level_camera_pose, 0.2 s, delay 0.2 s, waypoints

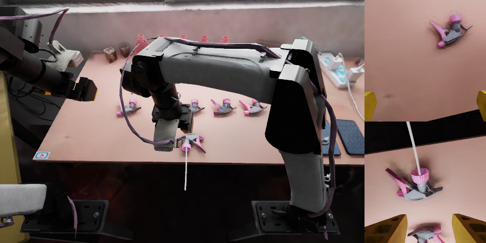R -14 441 293, 16 99 3, -98 16 15, 43. L -306 373 373, 12 91 41, 97 -3 -22, 94. Camera 558, 0 81 59, 100 0 0
R497610323516599503402516515043 L423593343512591541597497478094

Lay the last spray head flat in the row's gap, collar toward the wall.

R499611320524597503403523509043 L422595342507593535598499481094
